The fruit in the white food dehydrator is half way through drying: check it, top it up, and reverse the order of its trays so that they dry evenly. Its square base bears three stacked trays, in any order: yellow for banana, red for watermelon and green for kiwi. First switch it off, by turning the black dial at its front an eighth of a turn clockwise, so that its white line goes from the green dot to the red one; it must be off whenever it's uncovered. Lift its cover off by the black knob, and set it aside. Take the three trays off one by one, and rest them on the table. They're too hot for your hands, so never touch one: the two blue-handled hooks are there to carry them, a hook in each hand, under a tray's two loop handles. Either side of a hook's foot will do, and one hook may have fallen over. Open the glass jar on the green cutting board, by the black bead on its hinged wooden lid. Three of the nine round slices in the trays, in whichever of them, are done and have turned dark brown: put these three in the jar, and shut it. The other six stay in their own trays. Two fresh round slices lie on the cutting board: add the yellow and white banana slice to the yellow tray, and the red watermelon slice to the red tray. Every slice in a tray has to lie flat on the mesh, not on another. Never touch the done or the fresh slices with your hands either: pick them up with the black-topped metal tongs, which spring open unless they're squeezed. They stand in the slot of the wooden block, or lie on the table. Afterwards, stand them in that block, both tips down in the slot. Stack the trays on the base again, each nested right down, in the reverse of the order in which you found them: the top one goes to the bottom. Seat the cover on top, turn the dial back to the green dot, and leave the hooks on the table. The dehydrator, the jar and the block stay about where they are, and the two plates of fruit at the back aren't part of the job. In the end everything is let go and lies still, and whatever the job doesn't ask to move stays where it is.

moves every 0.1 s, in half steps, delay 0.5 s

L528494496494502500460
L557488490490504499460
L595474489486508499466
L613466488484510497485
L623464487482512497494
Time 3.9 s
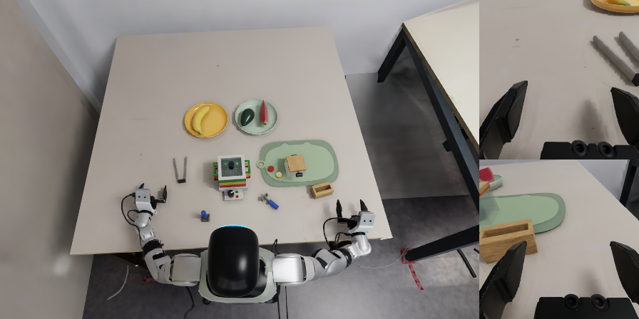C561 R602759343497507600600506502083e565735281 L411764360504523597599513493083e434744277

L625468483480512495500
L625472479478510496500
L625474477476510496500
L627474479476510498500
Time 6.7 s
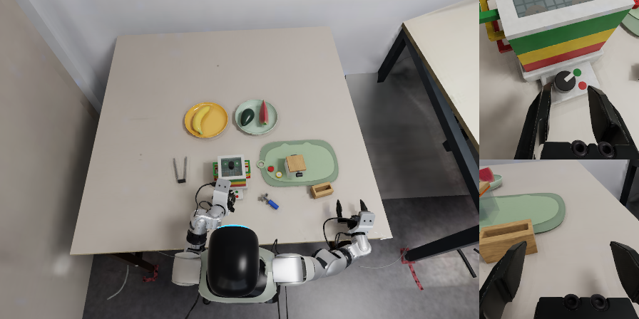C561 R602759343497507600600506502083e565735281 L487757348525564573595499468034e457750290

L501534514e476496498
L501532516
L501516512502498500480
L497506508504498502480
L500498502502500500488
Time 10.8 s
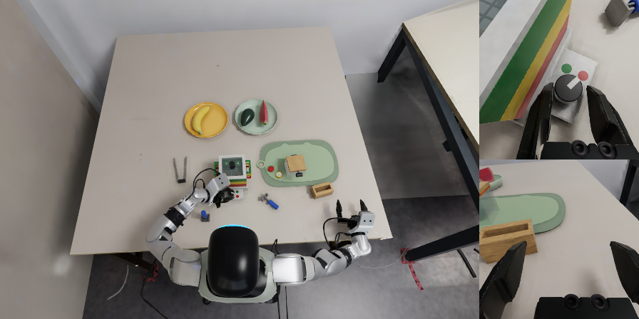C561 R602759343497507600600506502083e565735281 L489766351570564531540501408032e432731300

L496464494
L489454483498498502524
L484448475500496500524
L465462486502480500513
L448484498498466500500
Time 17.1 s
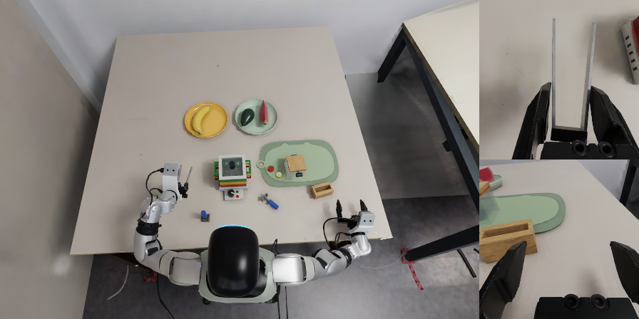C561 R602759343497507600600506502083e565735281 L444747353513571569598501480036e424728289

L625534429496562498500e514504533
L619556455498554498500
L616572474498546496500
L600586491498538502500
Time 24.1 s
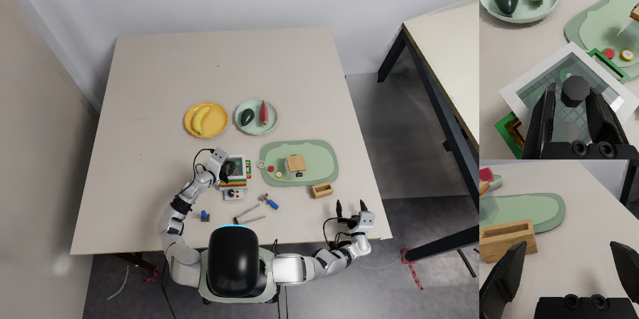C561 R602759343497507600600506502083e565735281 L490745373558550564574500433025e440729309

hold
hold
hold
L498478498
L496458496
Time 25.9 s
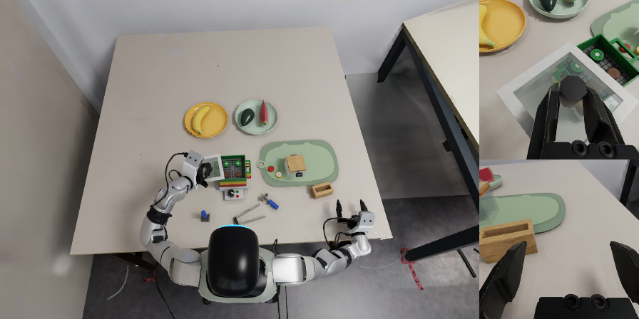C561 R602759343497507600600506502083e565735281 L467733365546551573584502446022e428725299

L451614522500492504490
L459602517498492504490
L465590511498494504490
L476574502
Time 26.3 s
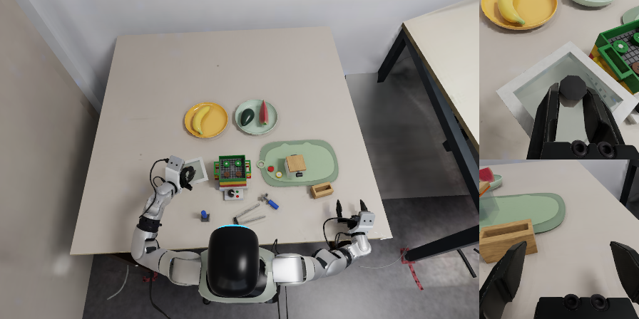C561 R602759343497507600600506502083e565735281 L451742366540549577589499455022e424727290

L484560499
L490534497
L492518497
L494504496
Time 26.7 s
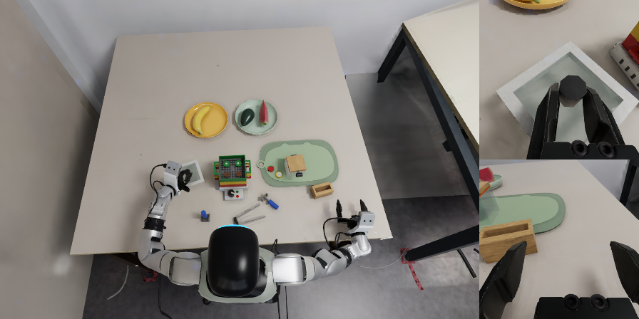C561 R602759343497507600600506502083e565735281 L445759371537549579591499459022e427733290

L494504496
L496504496
L496504496
L496504496
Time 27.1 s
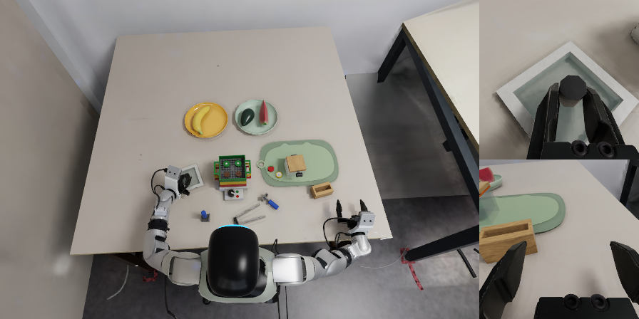C561 R602759343497507600600506502083e565735281 L444768371535549580591500460022e429735290

L496504496
L498504496
L498506496
L498506496
L498504498
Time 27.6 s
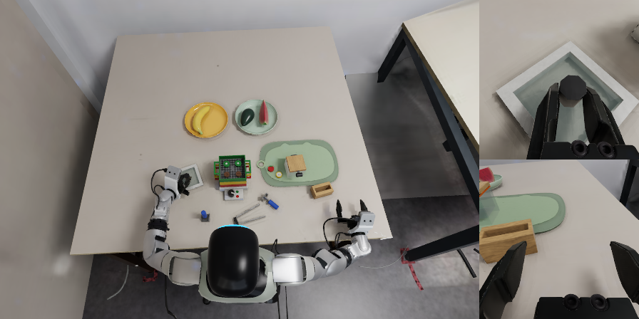C561 R602759343497507600600506502083e565735281 L443768371535549580591500459022e429735290

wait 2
R478498498498482500474 L500502498498500500520
R454498495494466502474 L500502498498500500520
R429498491490446501485 L500502498498500500517
R413498488488436501500
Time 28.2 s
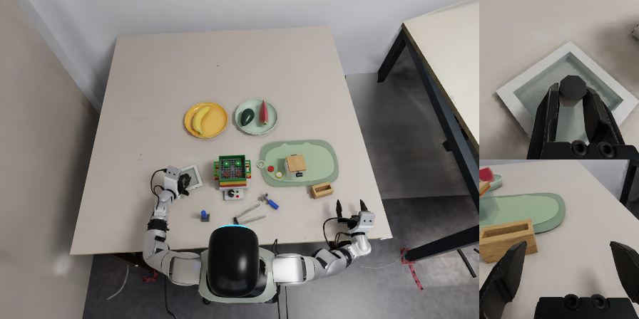C561 R602759343497507600600506502083e565735281 L443768371535549580591501459022e429735290

R409496487486430497500
R405502483484430497500
R407500483481430491500 L497486490
R405500483481430487500 L492472478
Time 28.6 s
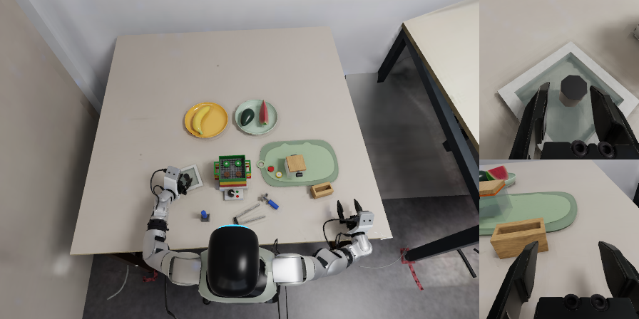C561 R597758343484508598599507515058e566734282 L443768371535549580591501460040e429735290

R403494485485430483500 L490464473
R399494487485430481500 L490456479
R399500483484434477500 L497468488
R403498483486438471500 L498480498
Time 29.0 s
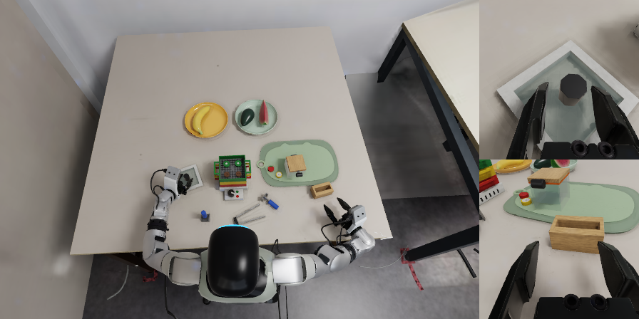C561 R581758341447516583585508552057e568731284 L443768371535550579591501459042e429735290

R405500483487440463500 L498492502
R407502485489442459500 L496496502
R407506485493446454500e515456519 L496496502
R409508487497450452500e510454527 L496496502
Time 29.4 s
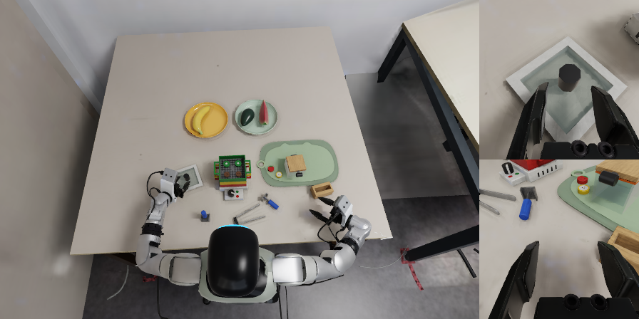C561 R564757338421532553557507582057e570728282 L441764366535551578591501458042e425733286

R410512482496454448500 L496496502
R409516483498456448500
R415516484504460442500
R417518488508464439500
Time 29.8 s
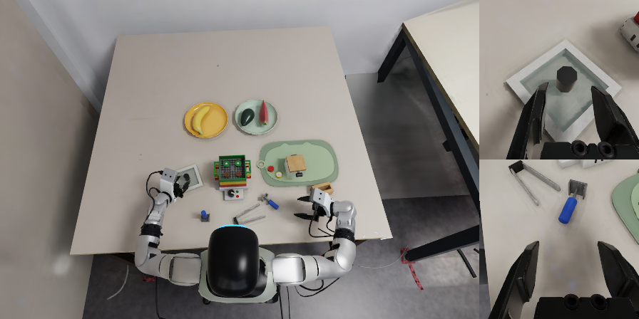C561 R547757335417553519525504597057e572724283 L441763366536551579591501458042e425732285

R417518488511468437500
R419516492515472437500
R421514494519476434500
R425516495521480434500
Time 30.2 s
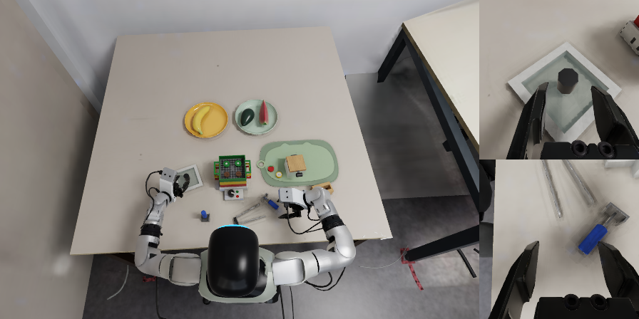C561 R530758332435576495495502600057e572718290 L441762366536550579591500459042e425732285

R438512498522484444500
R454512501520490450500e378458555
R476508508514498471500e426470527
R492502507507502487500
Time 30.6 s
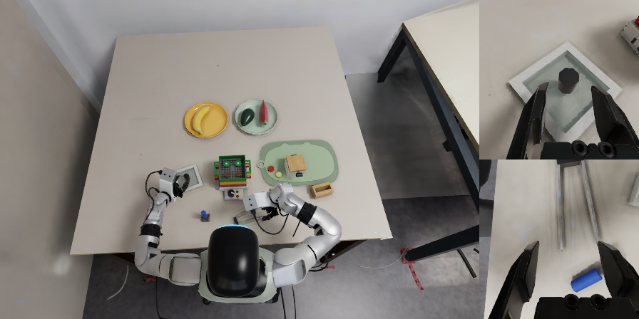C561 R511760329472596490469501595057e559715307 L441762366535550579591500459042e425732285

R501500508502506498500
R493494509
R491494509
R491492509504500504500
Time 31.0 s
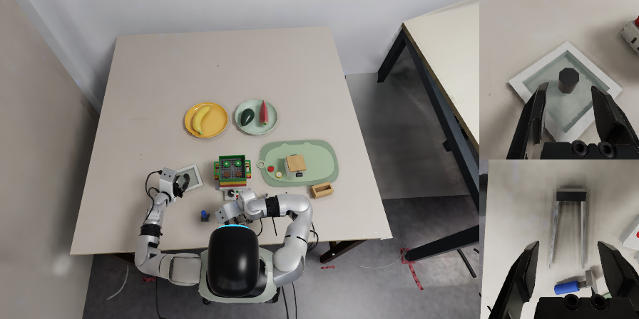C561 R501762328500600499458501591057e542711319 L441762366535550579591500459042e425732285

R491492509504500504500
R492492507
R494494504
R496498504
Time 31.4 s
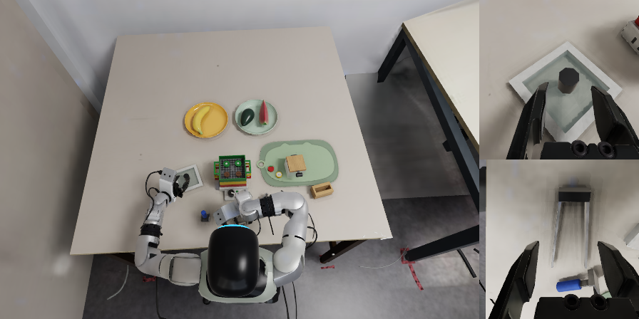C561 R502763328505600499460503592057e539710320 L441762366535550579591500459042e425732285

hold
hold
hold
hold
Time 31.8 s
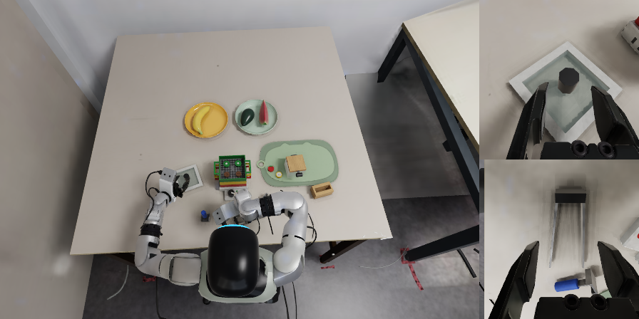C561 R501763328504600500460502592057e538710321 L441762366535550579591500459042e425732285

R504520500
R508540501
R510548501
R510542501500496498500
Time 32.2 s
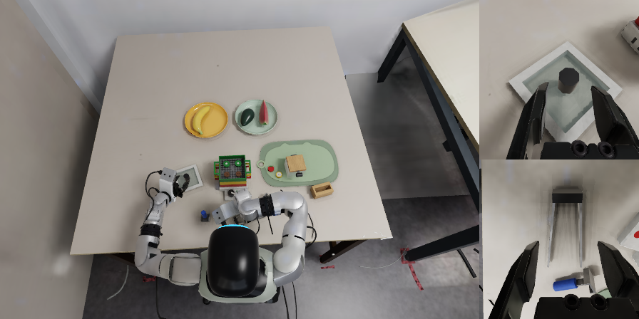C561 R501762329504600501460501592057e538710320 L441762366535550579591500459042e425732285

R506534502
R504530500
R504520498
R504512496
R504506496500500498476
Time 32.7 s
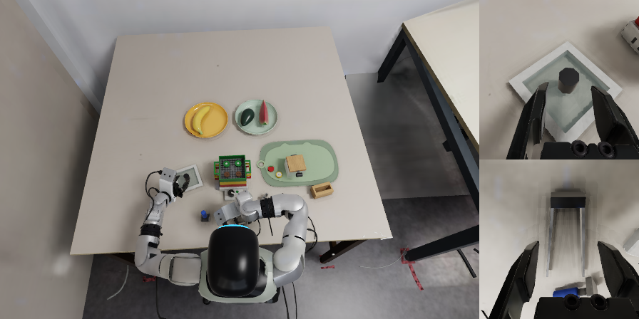C561 R502768329503600501461501592057e539713320 L441762366535550579591500459042e425732285

R504506496498500498476
R504504496498500498486
R504504494
R504504496
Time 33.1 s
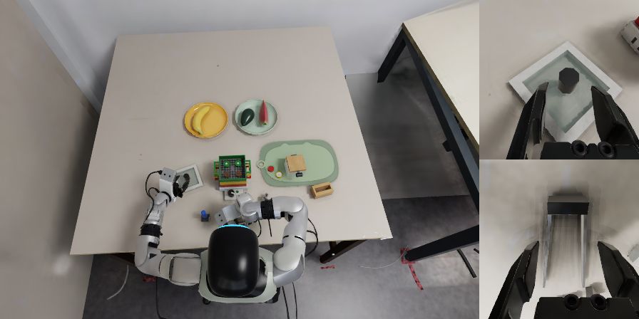C561 R502772330503600501460500591057e539716319 L441762366535550579591500459042e425732285

R504504496
R504504496498500498506
R502504496
R504504496
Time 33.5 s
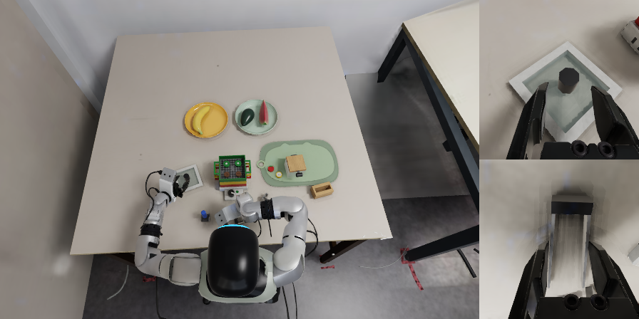C561 R502772330503600502460500592037e539716319 L441762366535550579591500459042e425732285

R502504496
R504478496
R504454496498500500500
R518442497495504514500
R526444500492510529500
R548448499487516547500
R552444496484514559500
R558438498489518567500
R554430504493520569500
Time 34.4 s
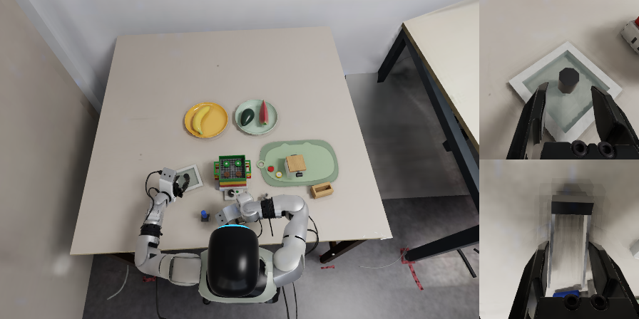C561 R504768329504600500459501591037e542714318 L441762366535550579591500459042e425732285

R557428508497524568500e572468391
R557422514503528568500e551460402
R555424514505532566500
R551428514508534562500
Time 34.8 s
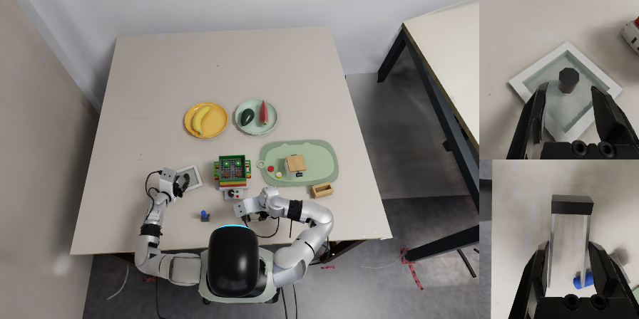C561 R516762328479597491472503596037e560713308 L441762366535550579591500459042e425732285

R554428520512536555500
R560428522516540549500
R554436526517540543500
R550442528517536537500
